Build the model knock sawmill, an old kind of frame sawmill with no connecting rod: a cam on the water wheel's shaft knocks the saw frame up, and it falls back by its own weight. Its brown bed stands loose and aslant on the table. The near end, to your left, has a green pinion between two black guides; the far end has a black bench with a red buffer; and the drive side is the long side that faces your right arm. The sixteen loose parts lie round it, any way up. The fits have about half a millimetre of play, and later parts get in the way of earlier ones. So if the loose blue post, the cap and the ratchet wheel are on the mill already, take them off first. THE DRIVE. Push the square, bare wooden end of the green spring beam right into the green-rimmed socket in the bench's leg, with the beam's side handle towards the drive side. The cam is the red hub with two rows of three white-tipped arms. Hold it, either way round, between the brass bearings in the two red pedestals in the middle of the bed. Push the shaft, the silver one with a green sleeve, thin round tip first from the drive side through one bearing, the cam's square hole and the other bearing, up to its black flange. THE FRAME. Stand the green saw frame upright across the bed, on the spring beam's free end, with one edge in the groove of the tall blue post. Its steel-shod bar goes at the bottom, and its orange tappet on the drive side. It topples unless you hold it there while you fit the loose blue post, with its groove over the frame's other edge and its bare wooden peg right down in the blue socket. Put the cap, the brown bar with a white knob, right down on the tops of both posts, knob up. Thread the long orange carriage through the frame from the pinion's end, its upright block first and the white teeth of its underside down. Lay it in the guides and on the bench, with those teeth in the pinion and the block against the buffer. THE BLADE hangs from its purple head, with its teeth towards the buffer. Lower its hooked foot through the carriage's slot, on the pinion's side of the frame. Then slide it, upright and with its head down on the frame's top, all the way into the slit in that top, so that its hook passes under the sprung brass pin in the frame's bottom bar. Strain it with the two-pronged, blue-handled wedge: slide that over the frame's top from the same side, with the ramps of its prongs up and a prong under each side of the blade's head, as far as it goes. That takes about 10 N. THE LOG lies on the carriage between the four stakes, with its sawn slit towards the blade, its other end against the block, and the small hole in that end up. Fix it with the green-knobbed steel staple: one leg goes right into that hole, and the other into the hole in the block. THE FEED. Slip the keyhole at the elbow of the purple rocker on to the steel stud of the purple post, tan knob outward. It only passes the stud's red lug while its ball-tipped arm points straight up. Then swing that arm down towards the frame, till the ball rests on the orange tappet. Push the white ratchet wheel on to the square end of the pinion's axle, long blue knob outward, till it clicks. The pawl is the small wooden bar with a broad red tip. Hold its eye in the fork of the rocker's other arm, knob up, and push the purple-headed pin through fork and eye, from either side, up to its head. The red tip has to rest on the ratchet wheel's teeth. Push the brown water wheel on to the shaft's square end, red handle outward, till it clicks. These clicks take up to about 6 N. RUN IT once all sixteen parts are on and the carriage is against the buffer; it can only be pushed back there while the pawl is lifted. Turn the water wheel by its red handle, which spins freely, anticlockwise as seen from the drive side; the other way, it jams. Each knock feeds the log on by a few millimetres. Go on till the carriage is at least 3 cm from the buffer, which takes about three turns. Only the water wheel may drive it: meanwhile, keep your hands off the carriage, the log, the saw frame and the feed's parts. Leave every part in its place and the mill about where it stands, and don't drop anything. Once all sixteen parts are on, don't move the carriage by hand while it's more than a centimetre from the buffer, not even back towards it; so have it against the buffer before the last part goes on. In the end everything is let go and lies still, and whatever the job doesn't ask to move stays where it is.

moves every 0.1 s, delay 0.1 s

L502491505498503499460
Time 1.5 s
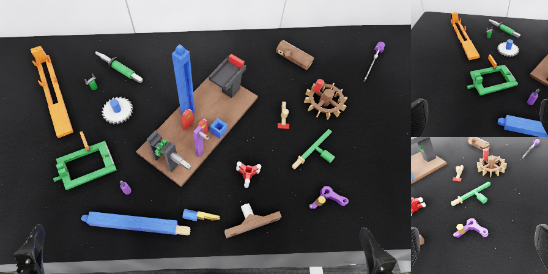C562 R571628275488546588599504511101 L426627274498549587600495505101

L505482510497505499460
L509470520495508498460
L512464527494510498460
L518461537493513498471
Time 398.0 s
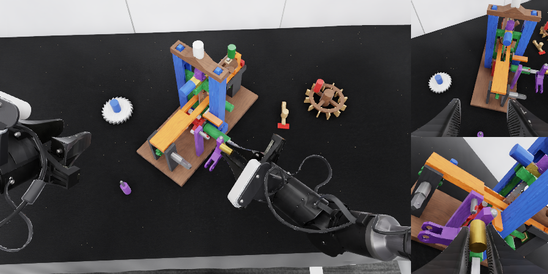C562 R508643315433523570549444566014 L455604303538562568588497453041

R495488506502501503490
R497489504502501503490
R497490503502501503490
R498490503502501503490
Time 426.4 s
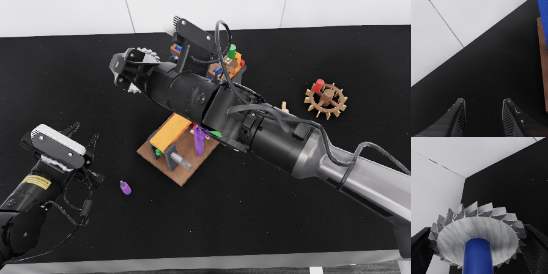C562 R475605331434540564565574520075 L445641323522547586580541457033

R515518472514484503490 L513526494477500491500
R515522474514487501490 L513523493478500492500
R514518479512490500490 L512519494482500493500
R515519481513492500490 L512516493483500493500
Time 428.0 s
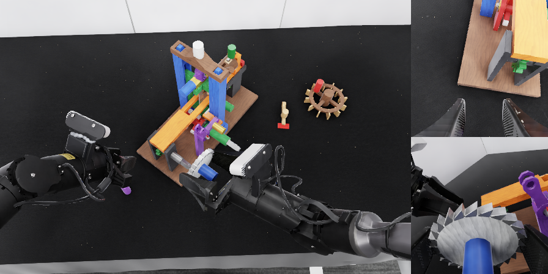C562 R496643306418519555558537573075 L461653316544577547583484447033

R504534503507501492490 L508503496492501496500
R503523503505501495490 L506503497494501497500
R503517502503501496490 L505502497494501497500
R503515502503502497490 L506502497494501497500
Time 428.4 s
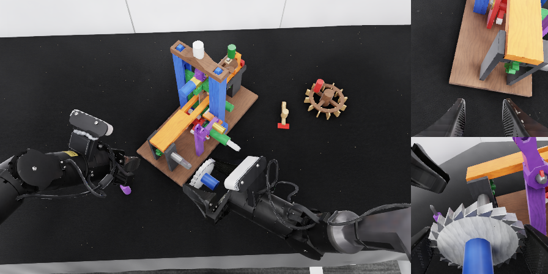C562 R496652306420523555559528575075 L463653315547577543583479448033

R503511502502502498490 L507501497493501496500
R503506502 L507502497493501496500
R504501502 L507501497493501496500
R504500502 L506501497493501496500
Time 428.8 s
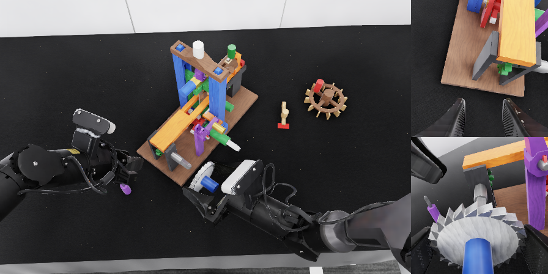C562 R496655306420524555560525576075 L465653314549578539581474448033

R504500502 L506501498493501496500
R504500502 L507501498493501495500
R503500502 L507501497493501495500
R502500501 L507500497493501495500
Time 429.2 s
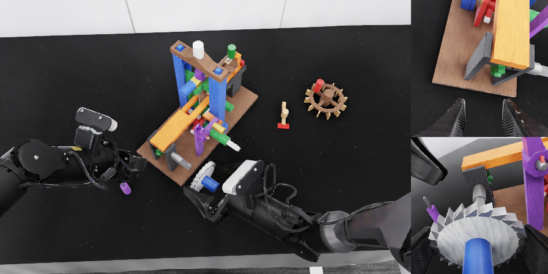C562 R496655306421523556561525575075 L467653314553577535580468450033

L507500497493501496500
L507500498493502496500
L507500498493502496500
L507499497493501495500
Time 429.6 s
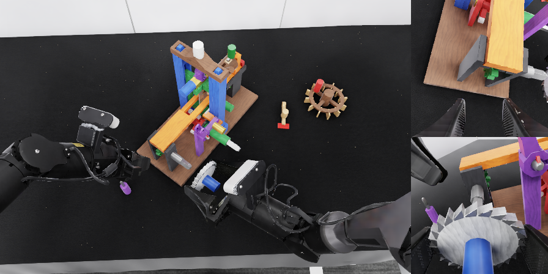C562 R497655307421523557561526575075 L468653314555577532579464450033

L507499497493501495500
L507499497493501495500
L507499498493501496500
L507499498493501496500
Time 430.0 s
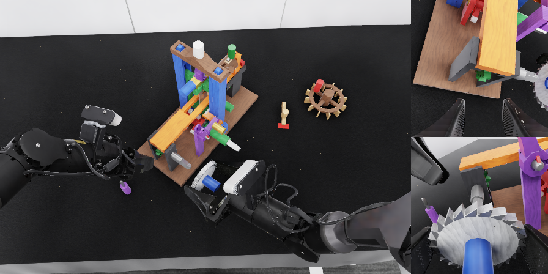C562 R497655307421523557561526575075 L471652314559576528577458452033

L507498498493501495500
L507498497493502495500
L505499497495502496500
L503500498496501497500
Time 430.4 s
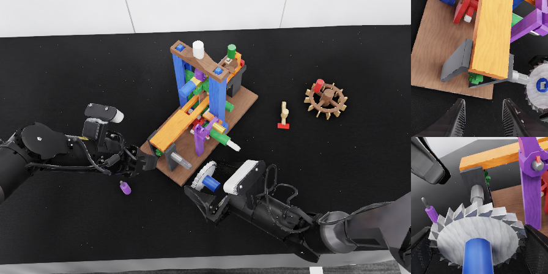C562 R497655307421523557561526575075 L472651313561575524575453454033

L502500499497501498500
hold
hold
hold
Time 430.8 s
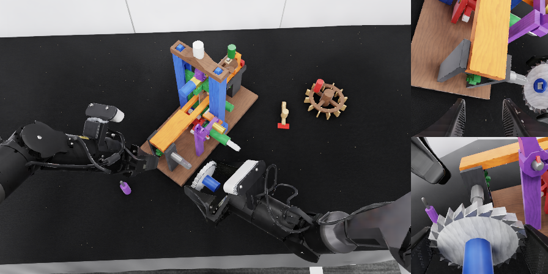C562 R497655307421523557561526575075 L473651313562575523575452454033

hold
hold
hold
hold
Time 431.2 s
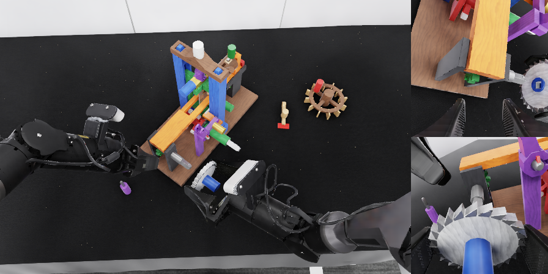C562 R497655307421523557561526575075 L473651313563575522574450455033

hold
R499500501495500504490
R497500502490499508490
R496500503486499512490
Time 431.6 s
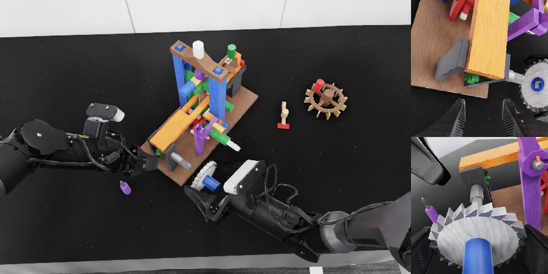C562 R497655307421524556561530574075 L473651313563575522574451455033

R494498503485499514490
R493495503485499515490
R492494504485499515490
R493494504485498514490
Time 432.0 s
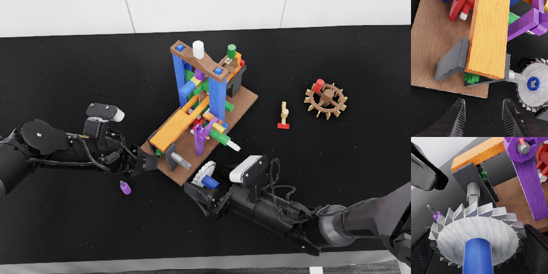C562 R496656308418522552556551566075 L473651313563575522574451455033

R492495504485498514490
R492495505486498513490
R491495506488499513490
R493495505492499509490
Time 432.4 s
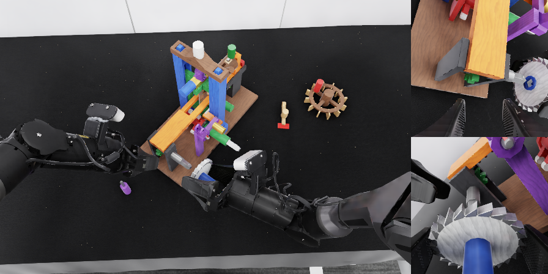C562 R494656309415520548548568556075 L473651313563575522574451455033

R494495504496499506490
R494495504499499503490
R495495504
R496496503
